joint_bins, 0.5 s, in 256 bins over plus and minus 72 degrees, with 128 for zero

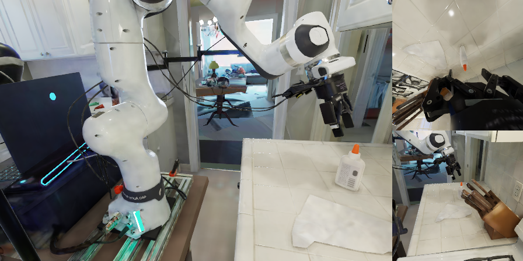R joints -11 3 35 -122 -34 134 83, 579 174 176, 34 -25 -91, 59 81 0, 88. Camera 308 -430 417, -26 89 -37, 96 25 -7

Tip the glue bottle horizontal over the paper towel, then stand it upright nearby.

128 129 128 129 127 128 129 255
